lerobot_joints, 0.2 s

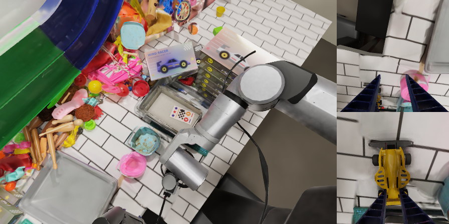R joints -86 -24 98 -90 -74 65 -106, 303 -21 33, 0 -1 -100, 95 31 -1, 27. L joints -50 67 -52 -117 71 84 -80, 314 219 126, 0 2 -100, 94 33 1, 51. Camera 310 38 771, 22 -26 -94, -76 -66 1
{"right_j1.pos": -86.0, "right_j2.pos": -24.4, "right_j3.pos": 97.8, "right_j4.pos": -90.2, "right_j5.pos": -74.1, "right_j6.pos": 65.4, "right_j7.pos": -106.4, "right_grip.pos": 26, "left_j1.pos": -49.7, "left_j2.pos": 66.7, "left_j3.pos": -51.9, "left_j4.pos": -117.3, "left_j5.pos": 71.0, "left_j6.pos": 83.8, "left_j7.pos": -79.7, "left_grip.pos": 50}

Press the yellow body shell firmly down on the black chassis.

{"right_j1.pos": -85.9, "right_j2.pos": -24.2, "right_j3.pos": 97.9, "right_j4.pos": -89.6, "right_j5.pos": -73.9, "right_j6.pos": 65.0, "right_j7.pos": -106.6, "right_grip.pos": 1, "left_j1.pos": -49.7, "left_j2.pos": 66.7, "left_j3.pos": -51.9, "left_j4.pos": -117.3, "left_j5.pos": 71.0, "left_j6.pos": 83.8, "left_j7.pos": -79.7, "left_grip.pos": 50}
